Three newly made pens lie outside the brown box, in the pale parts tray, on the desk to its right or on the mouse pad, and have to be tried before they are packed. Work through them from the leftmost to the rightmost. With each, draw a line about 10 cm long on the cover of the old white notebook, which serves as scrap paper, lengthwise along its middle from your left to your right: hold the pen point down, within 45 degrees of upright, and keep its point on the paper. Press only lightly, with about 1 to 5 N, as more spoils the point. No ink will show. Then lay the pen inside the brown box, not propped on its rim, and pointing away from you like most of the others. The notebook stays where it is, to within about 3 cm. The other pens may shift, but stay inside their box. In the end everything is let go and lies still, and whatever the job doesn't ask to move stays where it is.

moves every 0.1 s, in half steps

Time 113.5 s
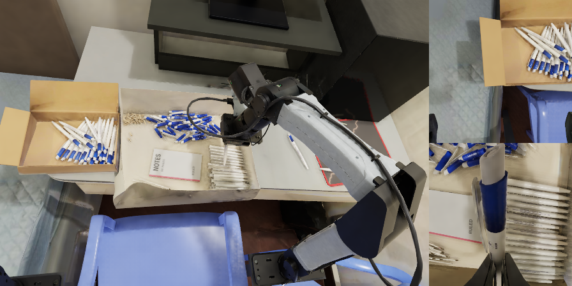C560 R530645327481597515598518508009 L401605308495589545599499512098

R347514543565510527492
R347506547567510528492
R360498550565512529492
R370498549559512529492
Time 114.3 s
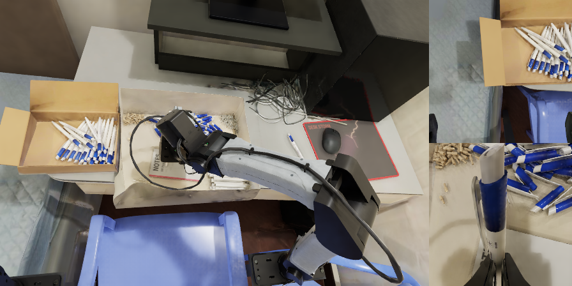C560 R494658329469581550595525518009 L401605308495589545599499512098

R472506528521510508492
R484502523515508507492
R490492521512506505492
R491488517510506505492
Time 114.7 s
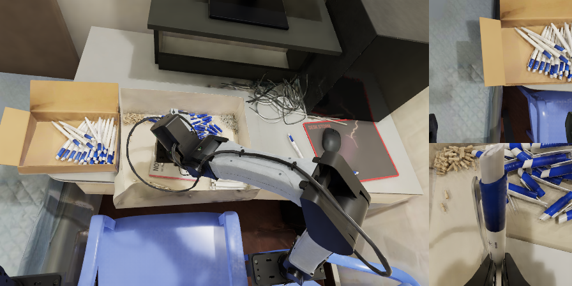C560 R492660331469578554595526517009 L401605308495589545599499512098

R493488515508504505492
R493490513508504503492
R493490513508504503492
R495490512508504503492
R493490513508504503492
R493488513508504505492
R493488513508504505492
R493488513508504505492
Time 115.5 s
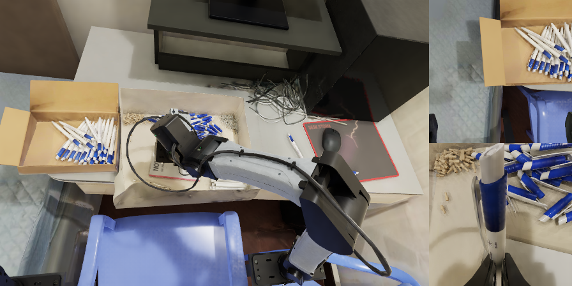C560 R492660331469578555595526517009 L401605308495589545599499512098

R495490510508502503492
R495490510508502503492
R497492508506502503492
R497494508
